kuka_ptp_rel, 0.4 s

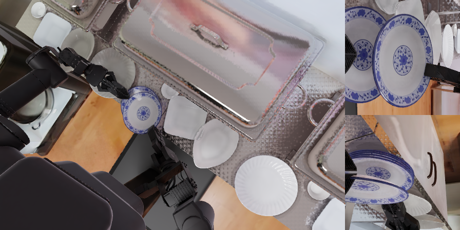R joints 35 -30 21 -138 85 -34 31, 172 61 94, 30 78 -54, 15 52 84, 4. L joints 28 48 1 -93 17 -27 -76, 208 226 44, -4 -90 -43, -100 4 0, 0. Camera 299 -114 862, -6 18 -98, 57 -80 -18

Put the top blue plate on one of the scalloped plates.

R: PTP_REL {A1 7.56, A2 -5.95, A3 -8.69, A4 -2.43, A5 -3.13, A6 1.97, A7 -6.28}
R: GRIP(0.0)
L: PTP_REL {A1 3.49, A2 2.29, A3 4.63, A4 -0.51, A5 2.48, A6 -2.31, A7 -1.10}
L: GRIP(12.6)
